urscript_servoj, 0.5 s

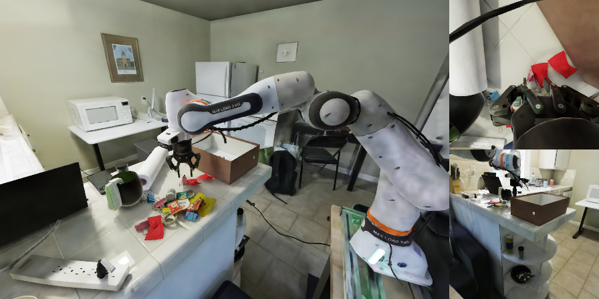R joints 7 45 14 -63 -10 106 -110, 725 204 54, -3 -1 -100, -77 -63 3, 47. Camera 262 676 471, 45 -79 -42, -86 -51 2
servoj([0.1275, 0.7849, 0.2399, -1.0991, -0.1766, 1.8542, -1.9152])
rq_move(118)

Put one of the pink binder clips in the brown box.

servoj([0.1270, 0.7969, 0.2354, -1.1334, -0.1726, 1.9271, -1.8888])
rq_move(236)
